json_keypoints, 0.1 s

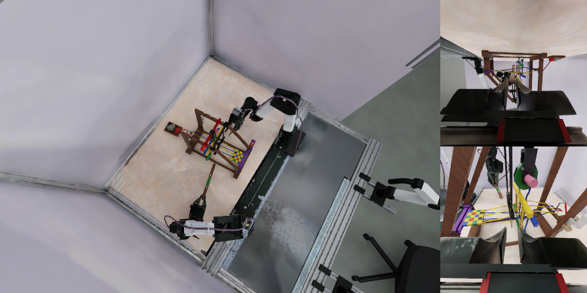R 312 -91 145, 10 99 4, 100 -10 0, 25. L 229 306 114, 18 -69 -70, 97 25 1, 16. Camera 128 300 1298, 15 -24 -96, -84 -54 1
{"right": {"points": [299.9, -210.0, 140.1, 289.2, -88.5, 144.9, 334.3, -92.9, 144.8]}, "left": {"points": [207.5, 388.1, 198.4, 246.4, 310.1, 114.0, 212.0, 301.3, 113.7]}}

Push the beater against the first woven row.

{"right": {"points": [300.0, -210.0, 139.7, 289.3, -88.4, 144.5, 334.4, -92.9, 144.5]}, "left": {"points": [207.4, 388.1, 198.3, 238.9, 308.2, 113.9, 219.5, 303.3, 113.7]}}
